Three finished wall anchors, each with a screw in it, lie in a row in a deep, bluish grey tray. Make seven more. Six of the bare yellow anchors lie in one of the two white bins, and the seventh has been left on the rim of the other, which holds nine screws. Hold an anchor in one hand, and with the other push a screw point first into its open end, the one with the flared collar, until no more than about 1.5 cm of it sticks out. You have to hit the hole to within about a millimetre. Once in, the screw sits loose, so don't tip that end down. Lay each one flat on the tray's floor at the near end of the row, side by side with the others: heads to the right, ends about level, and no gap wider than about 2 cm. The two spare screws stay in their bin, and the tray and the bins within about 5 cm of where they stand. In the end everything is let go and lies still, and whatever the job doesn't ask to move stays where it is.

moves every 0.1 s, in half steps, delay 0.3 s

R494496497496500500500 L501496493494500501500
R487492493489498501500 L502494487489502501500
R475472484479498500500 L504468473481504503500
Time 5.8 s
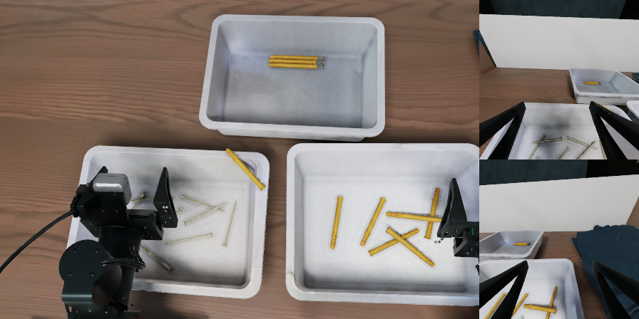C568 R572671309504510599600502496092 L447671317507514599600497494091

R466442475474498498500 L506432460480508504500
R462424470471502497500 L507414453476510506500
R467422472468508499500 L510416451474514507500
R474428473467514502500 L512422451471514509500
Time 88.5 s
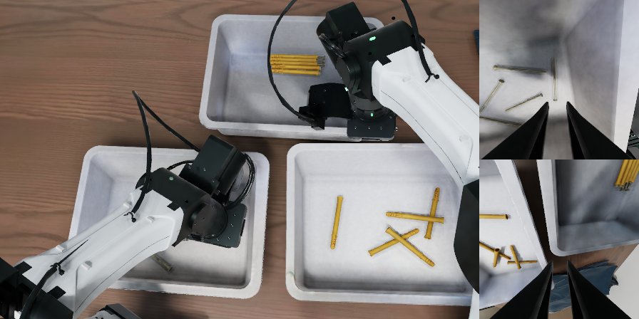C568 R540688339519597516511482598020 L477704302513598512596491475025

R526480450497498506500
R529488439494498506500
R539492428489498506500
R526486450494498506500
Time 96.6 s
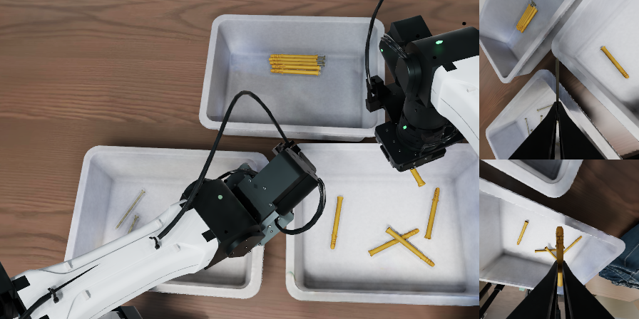C568 R549685321504599490596499530007 L494686313503584554561541432002

R469486523504556500494 L532458535547514534499
R469486523504558500494 L532456535547512534499
R471486522504558498494 L531454533546508536499
R472484524504558498494 L532456531547506538499
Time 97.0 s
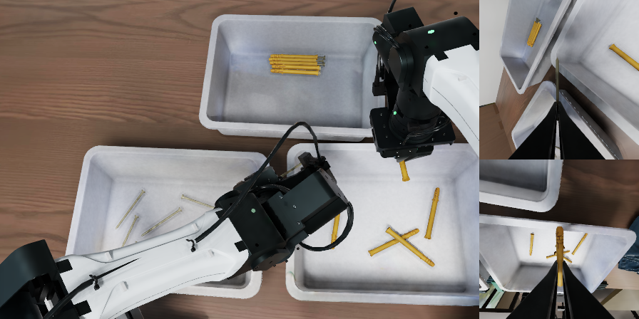C568 R546685324502599489600499501007 L498687316495573568545562436002

R471486522504556498494 L537452530551504536499
R471486522504556498494 L537450530551504536499
R471486522504556498494 L533450528550500535499
R471486522503558496494 L531450524547500534499
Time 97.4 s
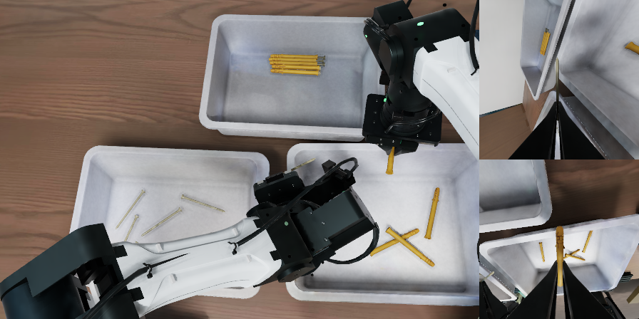C568 R543685327500599490596497473007 L502687319487557581527580447002

R473486521503558496494 L525452518539498527499
R473486521503558496494 L520452512529498521499
R474486523503558496494 L517456507522498511499
R474488523502554495494 L519458506517500502499
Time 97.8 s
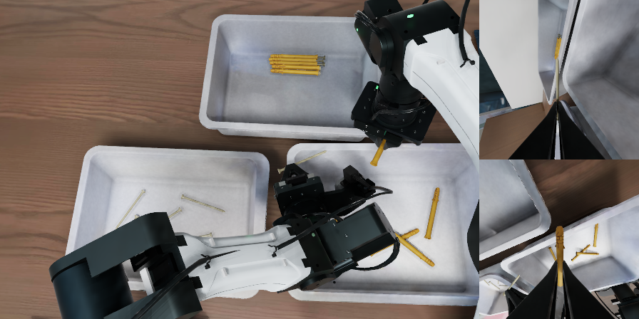C568 R540685330499599489584495447007 L506687323480538590512592463002

R477488517503540496494 L520462503513500500499
R478488514503536496494 L519468501511500499499
R479486516503536496494 L518470500509500500499
R480486517504534495494 L513476500506500499499
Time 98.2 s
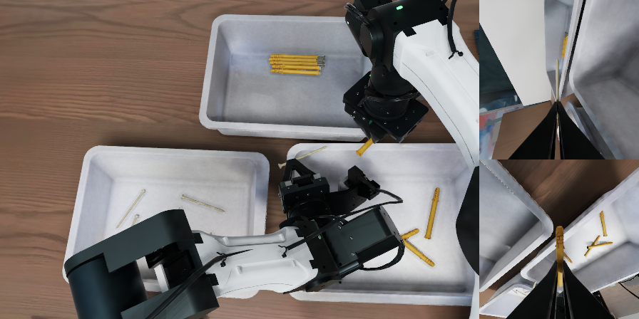C568 R537685332498599489567493426007 L506685324478532592507595469002

R479488516504534495494 L507486501
R481488515502536495494 L503494501
R483488511503526496494
R487490509503518496494
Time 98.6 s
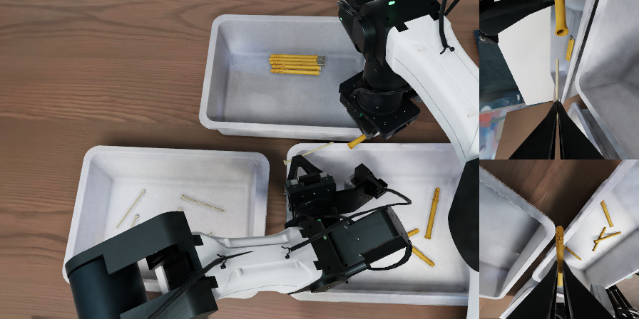C568 R535685334498599489553492415007 L508681324478529593507596472002

R489488506504508498494
R489488506
R489488506
R489488506
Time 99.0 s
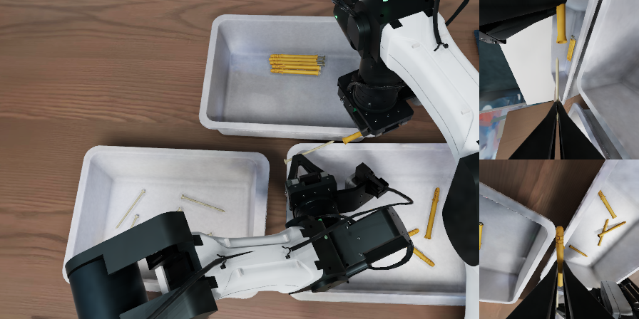C568 R535685335498599488542490410007 L508681324478528593507596473002

R493490504
R496496502
hold
hold
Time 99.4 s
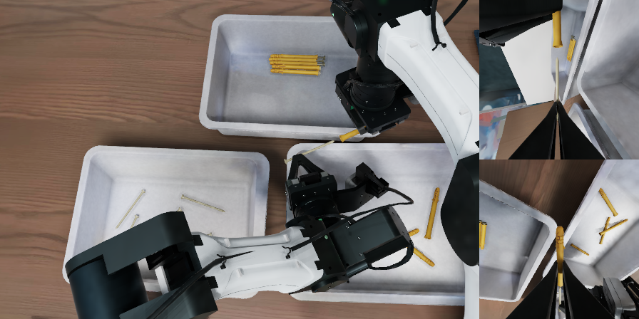C568 R533684336498599490541492409007 L508681324478528593507596473002

hold
R500504500499502503494
R500506500497504506494
R499506498497504506494
R497506499497502506494
R497506499
R497504499
R499504498
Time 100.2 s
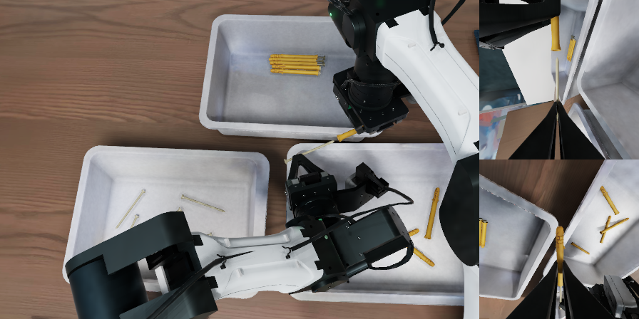C568 R533684335497599489541492409007 L508681324478528593507596473002

hold
hold
R504502498
R504502498
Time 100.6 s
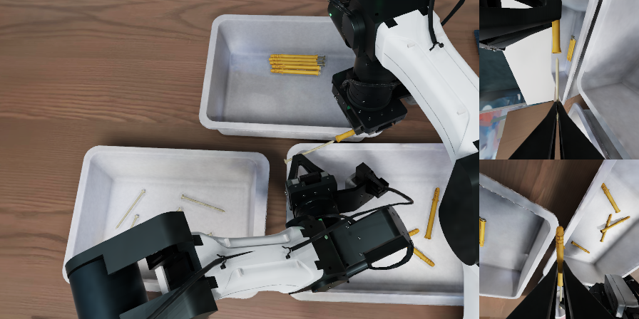C568 R532684335495599488541491409007 L508681324478528593507596473002

R504504498
R504504498
R503502496
hold
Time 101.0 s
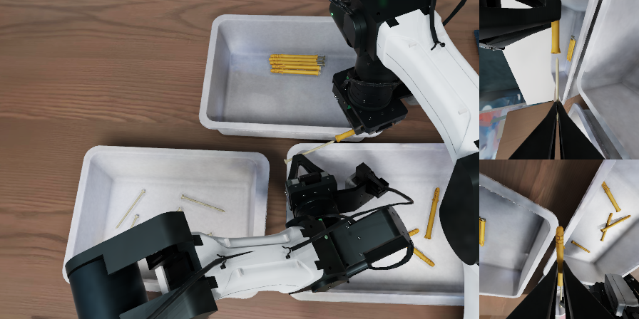C568 R532684335495599488541491409007 L508681324478529593507596472002

hold
hold
hold
R503498501
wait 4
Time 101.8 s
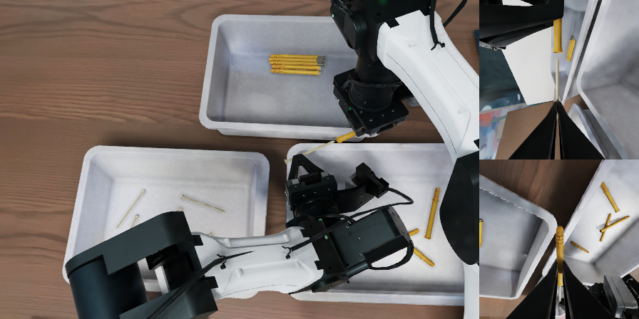C568 R533684335495599487541491409007 L508681324478529593507596472002

R499498498499500503506
R497498499498500505500
R492498498
R486498496500498504500
R484498495
R483498493499496503500
R486496494
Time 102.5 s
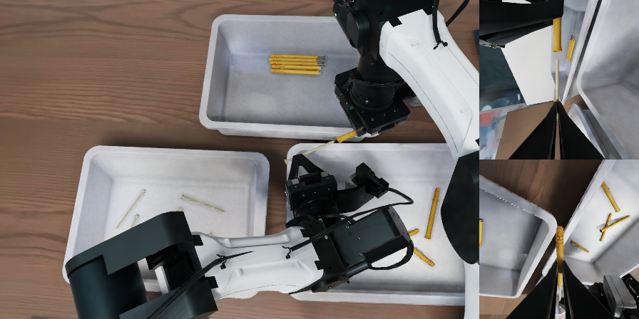C568 R532684335493599487541491409007 L508681324478529593507596472002

R489496497
R489496497
R489496497
R489496497
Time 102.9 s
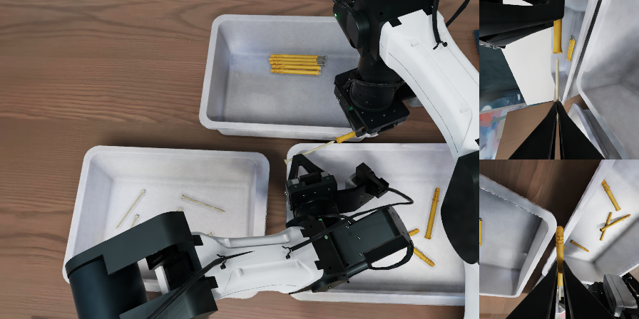C568 R532684335493599486541491409007 L508681324478529593507596472002

R490496498
R493496499
R496496500
R496498502
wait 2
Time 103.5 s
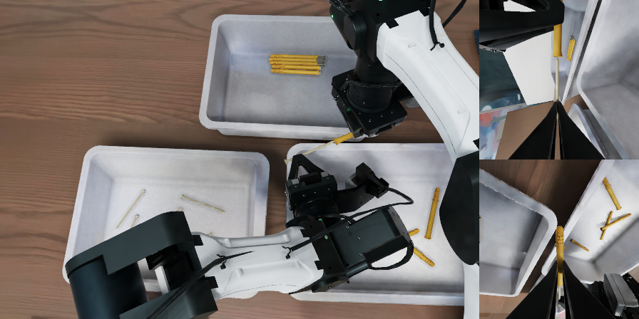C568 R531684334493599486542491410007 L508681324478529593507596472002

hold
R504498503
R506498503
R506498503
R505498504
R505498504
R505498504
R501498502501500502500
R496496500
R496498500
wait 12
R503498501
R506498503
R506498503
R504498503501498502500
hold
R504500500499496503500
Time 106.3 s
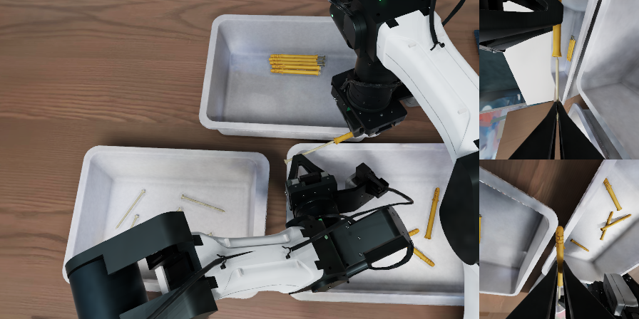C568 R531684335492599487543491410007 L508681324478529593507596472002

R499500498499494503500
R495500496499494503500
R496500497
hold
hold
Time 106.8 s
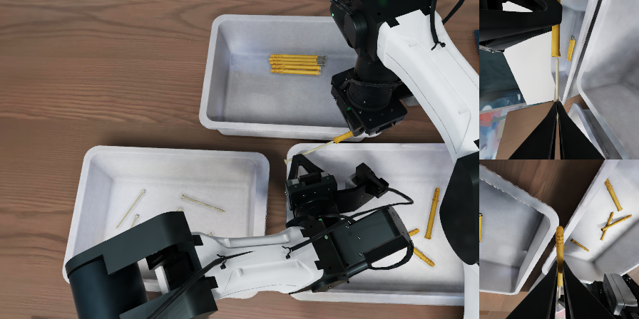C568 R531684335492599487544492411007 L508681324478529593507596472002

hold
R502500499
R505500502499502503500
R504502500500500500500
R502502499501500497500
R504502498502498495500
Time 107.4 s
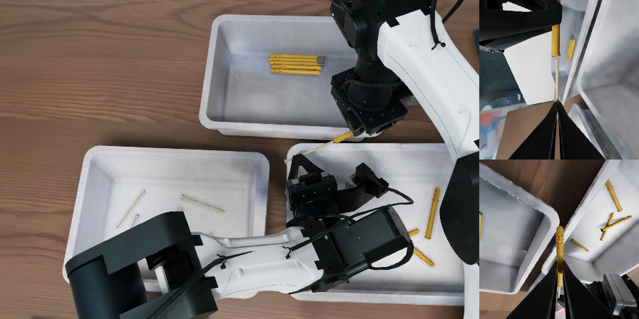C568 R531684335492599487545492411007 L508681324478529593507596472002

R505502497501498493500
R505502497501498493500
R501502497502496495500
R501502497502496495500
R501502497502496495500
R501502497502498495500
R501502497502498495500
R503502496501498493500
R503502496501498493500
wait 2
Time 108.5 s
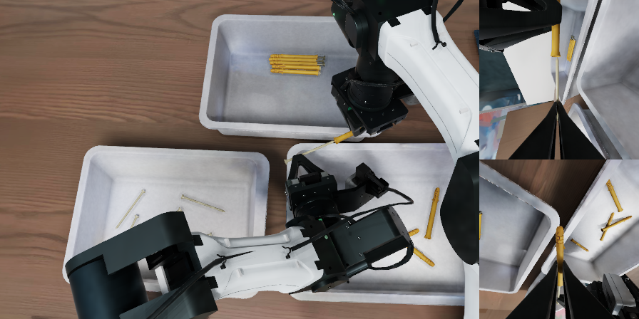C568 R531684335492599487546492411007 L508681324478529593507596472002

hold
hold
hold
hold
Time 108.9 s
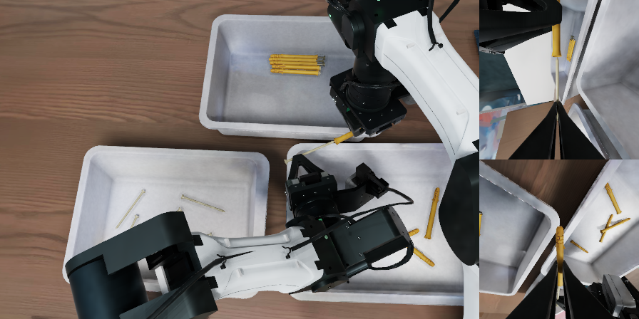C568 R531684335494599488547492412007 L508681324478529593507596472002

R504500500
R511502503500504500500
R511502503
R515502503500506500500
R521500505500508500500
R521502505499508498500
R518502504500506500500
R517502502498506501500
R517502502498506501500
R517500502
R515502503
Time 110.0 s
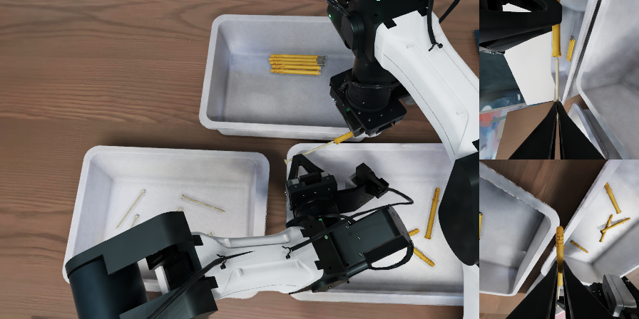C568 R531684335494599488546492412007 L508681324478529593507596472002

R513502502
R506500499
hold
hold
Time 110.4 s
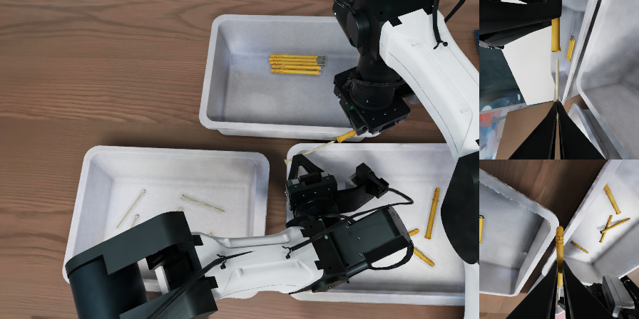C568 R533684335493599488544492411007 L508681324478529593507596472002

hold
R496500497500496500500
R491500496500492500500
R488500495500490500500
R484500495500490500500
R484500495503490501500
R481500494501490502500
R483498493500490500500
R486496496501492502500
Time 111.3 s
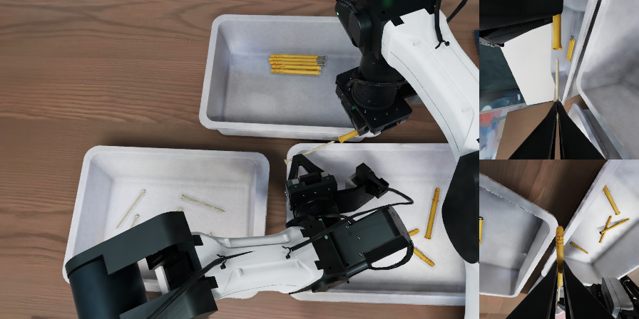C568 R533684335494599487544491411007 L508681324478529593507596472002

R488496499503492501500
R488496499503492501500
R490496498503492501500
R490496498502494499500
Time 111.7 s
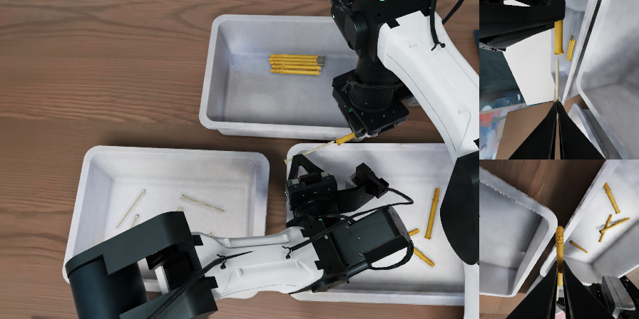C568 R532685334493599486546491411007 L508681324478529593507596472002

R493496499
R494496501
R495496503
R495496503
R496496502
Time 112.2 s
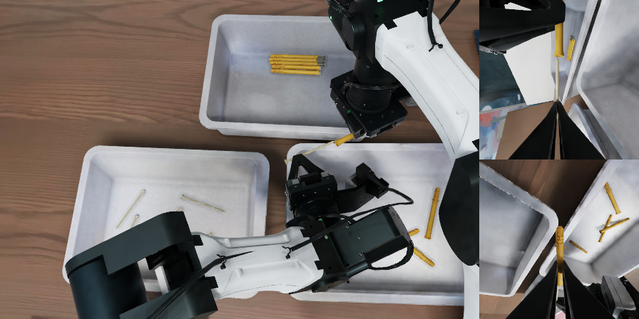C568 R531685334494599487547491412007 L508681324478529593507596472002

R496496502
R496496502
R496496502
R496498502
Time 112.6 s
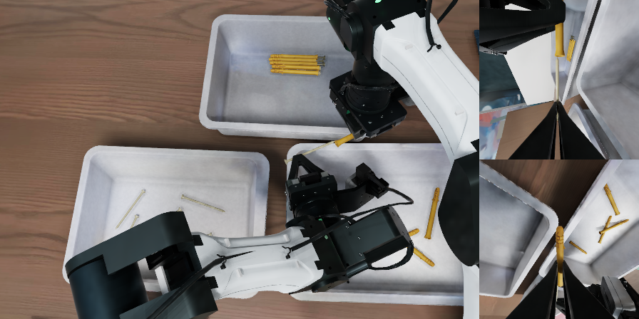C568 R531685334495599487548491413007 L508681324478529593507596472002

R496498502
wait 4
R503500501
R506500503499504503500
R506500503
R505498502498504508500
R504498503496504509500
R504498503497504511500
R498498501498502510500
R496502497497500506500
R500502496
hold
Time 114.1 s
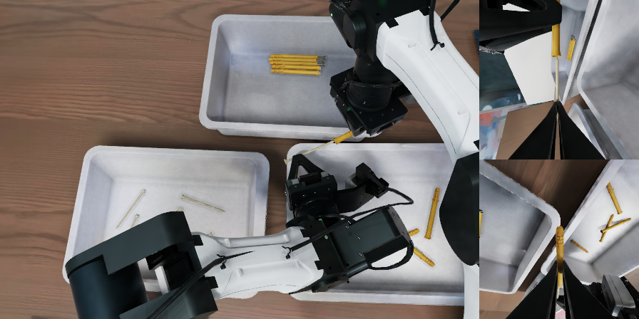C568 R531684335492599487547493412007 L508681324478528593507596472002

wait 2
R503502501
R507502501499504503500
R505502502500502500500
R508504498500500496500
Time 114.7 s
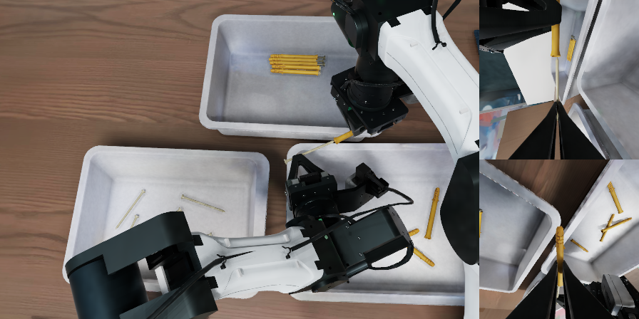C568 R531684335491599487548493412007 L508681324478528593507596472002

R508504498499498494500
R508504498501496493500
R504504498502496495500
R501504497502494495500
R500504496501494493500
R502504495501496493500
R501504497502496495500
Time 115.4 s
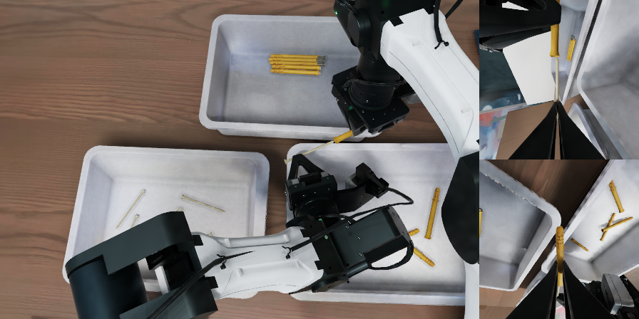C568 R531684335490599487548493412007 L508681324478528593507596472002

R501504497500496496500
R502504495500496496500
R500504496500496496500
R500504496
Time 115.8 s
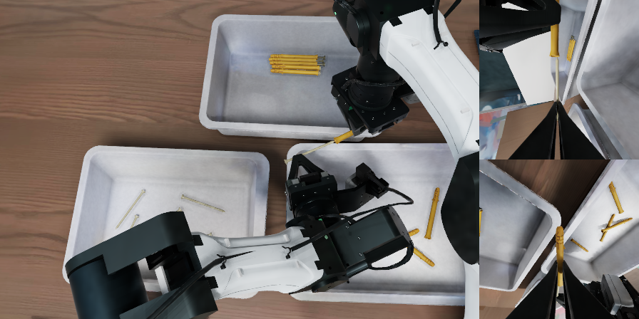C568 R531684335490599487548493413007 L508681324478529593507596472002

R500504496
R501502497
R501502497
hold
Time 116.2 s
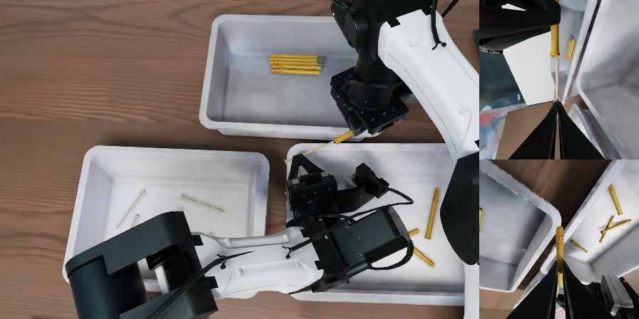C568 R531684335492599487550493413007 L508681324478529593507596472002

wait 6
R504502500499504498500
R507502501
R507502501500504496500
R507504501502502495500
R507504501502502492500
R509504500503502489500
R504502500502500492500
R501500497502500495500
hold
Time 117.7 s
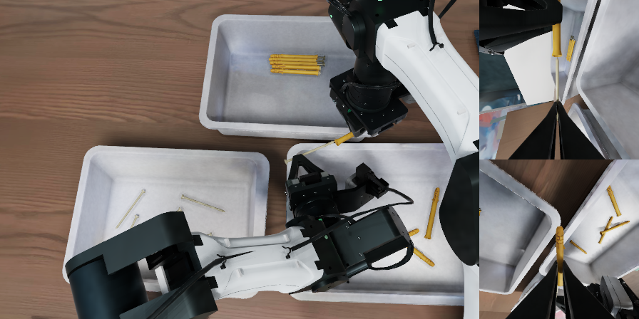C568 R531684334495599487551492414007 L508681324478529593507596472002

hold
hold
hold
R505500502499506498500
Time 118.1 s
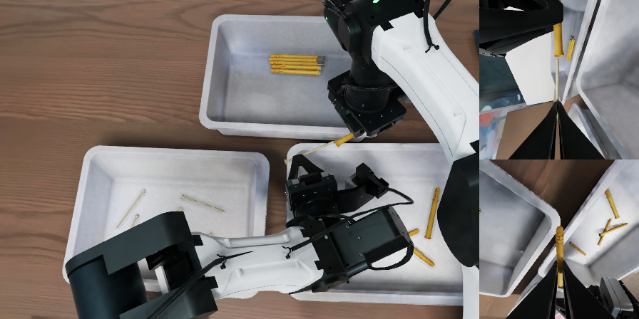C568 R531684334497599488551491415007 L508681324478529593507596472002

R511500503499508498500
R512500505500508500500
R516500509502510499500
R521500509500512500500
R523498508500512500500
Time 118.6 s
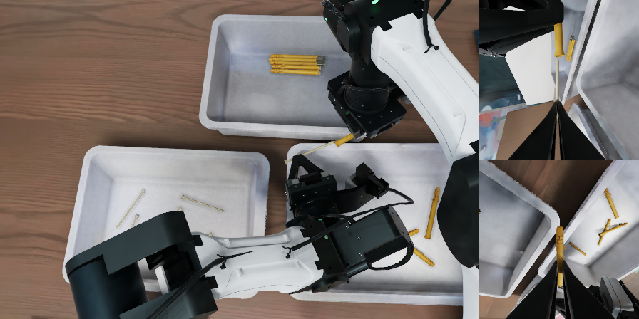C568 R531685334497599488550491414007 L508681324478529593507596472002

R518498509500510500500
R517498507502508499500
R518498509502508499500
R517498507501506497500
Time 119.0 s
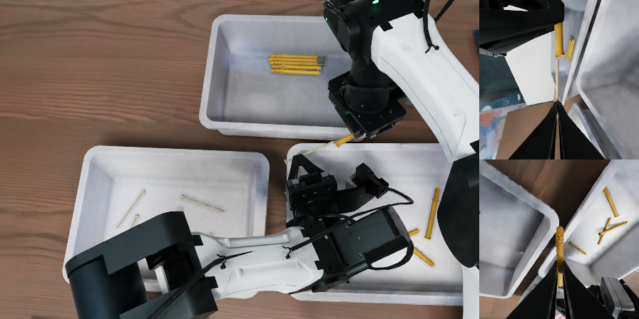C568 R531685334497599488549491413007 L508681324478529593507596472002

R518498509501506497500
R516498509
R514500509
R508500507
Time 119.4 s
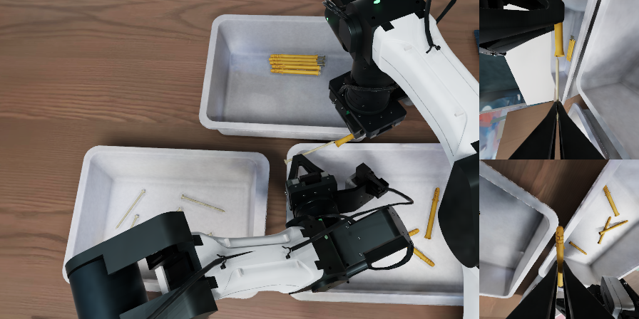C568 R531685334496599487548491413007 L508681324478529593507596472002

R505500504
R505498504
R505498504
R503498505
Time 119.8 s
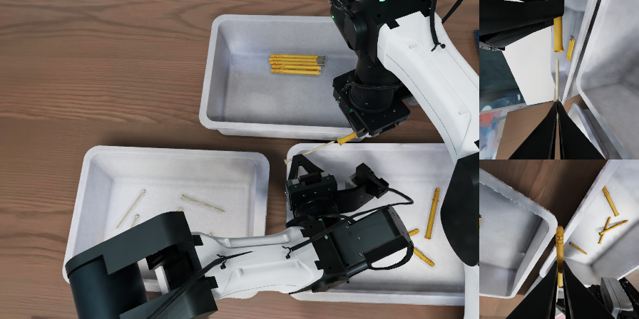C568 R533685334495599488546491412007 L508681324478529593507596472002

R501498506
R500498504
hold
hold
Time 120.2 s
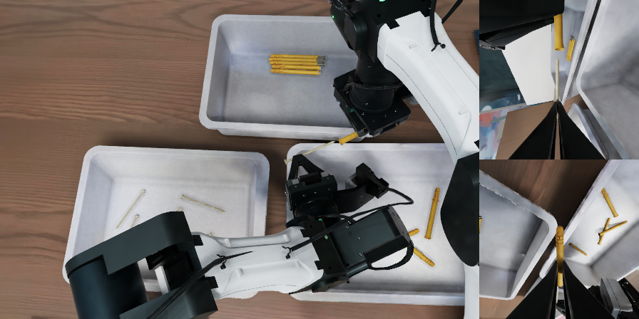C568 R533684335497599488546491412007 L508681324478529593507596472002

hold
R495502498499496503500
R488502495498494505500
R488502495498494505500
R485502492496492505500
R481502490496490505500
R477502492498490505500
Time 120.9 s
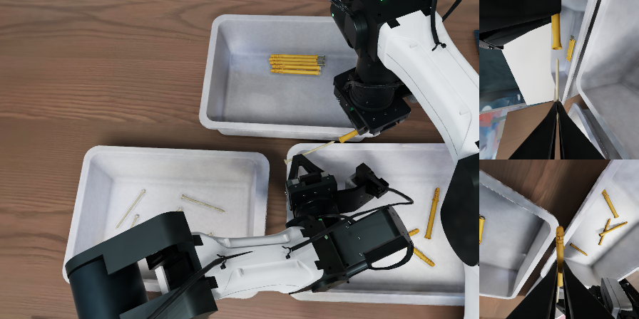C568 R533684335497599489547492412007 L508681324478529593507596472002

R478506489496490505500
R480506488496492505500
R481506490496492505500
R484506491497494504500
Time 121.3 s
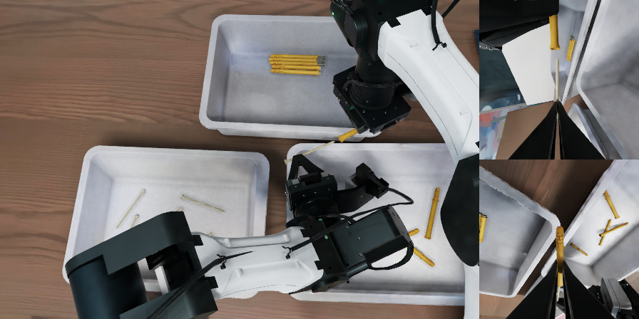C568 R533684336496599490548493412007 L508681324478529593507596472002

R484506491497494504500
R485506490495494503500
R486506487495494503500
R489506492497496504500
R493506495
